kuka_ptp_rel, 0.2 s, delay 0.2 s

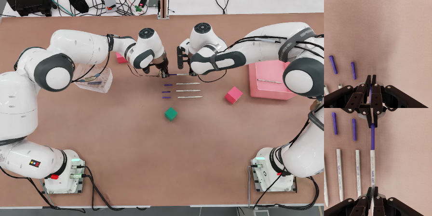R joints 21 32 16 -109 -12 139 -46, 501 -147 58, 0 1 -100, 100 2 0, 9. L joints -20 48 -29 -94 15 146 -142, 500 -7 44, -1 -26 -96, 100 3 -2, 7. Camera -93 21 1040, 36 0 -93, -1 -100 -1

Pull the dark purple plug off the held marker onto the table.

R: PTP_REL {A1 -2.13, A2 -0.39, A3 -0.33, A4 -3.08, A5 -0.28, A6 2.41, A7 -1.55}
R: GRIP(0.1)
L: PTP_REL {A1 -0.06, A2 0.96, A3 0.52, A4 -0.12, A5 0.28, A6 1.10, A7 0.00}
L: GRIP(0.1)
